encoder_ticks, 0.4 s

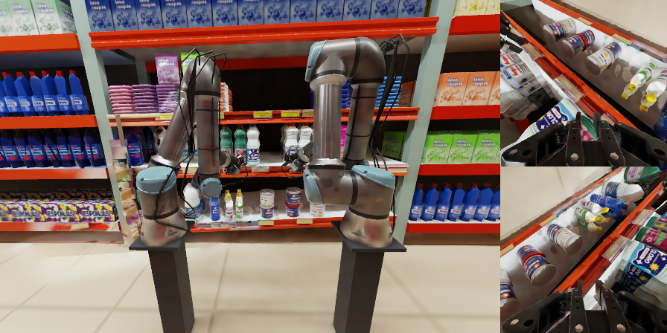R joints 82 -76 158 -227 -64 39, 444 -160 19, 79 33 -52, 19 68 71, 26. L joints 27 -63 156 -243 -54 -69, 442 112 22, 84 -36 -40, -3 70 -71, 25. Camera -559 14 277, 97 4 -25, 4 -100 -2
2981,1189,3842,-531,1317,2497,26,2350,1330,3823,-717,1436,1258,25

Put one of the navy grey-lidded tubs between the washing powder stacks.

3003,1341,3829,-710,1301,2567,20,2319,1453,3780,-819,1477,1220,20
